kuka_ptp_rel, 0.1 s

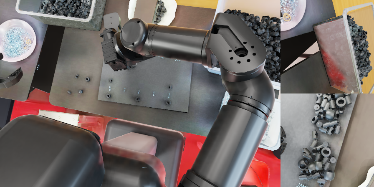R joints 94 -163 -75 -99 -161 27 -71, 333 34 37, 0 0 -100, 37 -93 0, 8. L joints 37 10 58 -140 7 42 -70, 267 438 127, 76 -32 -57, -39 -92 -1, 94. Camera 181 -170 850, 7 18 -98, 19 -97 -16

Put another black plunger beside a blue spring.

R: PTP_REL {A1 -0.11, A2 -0.05, A3 -0.10, A4 0.01, A5 -0.10, A6 -0.02, A7 -0.07}
R: GRIP(0.0)
